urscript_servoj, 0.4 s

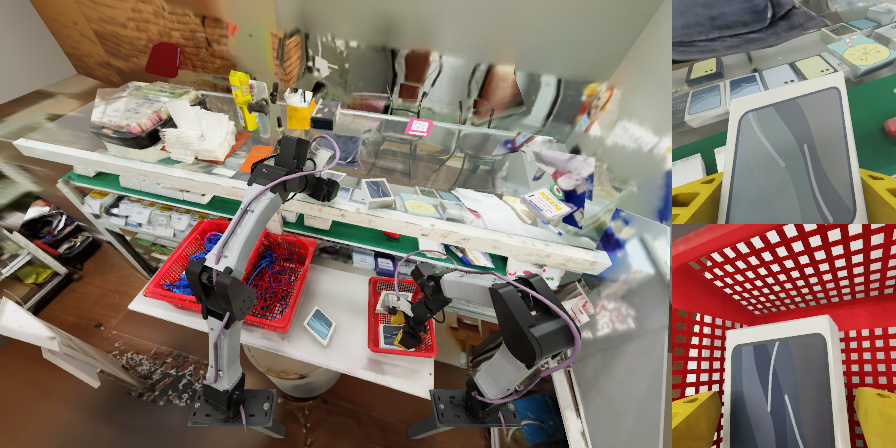R joints 19 97 45 -44 -42 -61, 183 -132 42, -29 61 -74, 91 -7 -41, 73. L joints -22 118 133 -54 10 8, 499 80 342, 65 -44 -62, -56 -83 0, 62. Camera -111 41 858, 66 1 -75, 0 -100 0
servoj([0.3287, 1.6990, 0.7855, -0.7609, -0.7280, -1.0709]) # right
rq_move(57) # right
servoj([-0.3779, 2.0618, 2.3268, -0.9423, 0.1679, 0.1339]) # left
rq_move(87) # left

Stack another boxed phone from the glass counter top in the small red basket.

servoj([0.3203, 1.5682, 0.8764, -1.0066, -0.7043, -1.0236]) # right
rq_move(59) # right
servoj([-0.3642, 1.9653, 2.3049, -1.0332, 0.3250, 0.1134]) # left
rq_move(125) # left
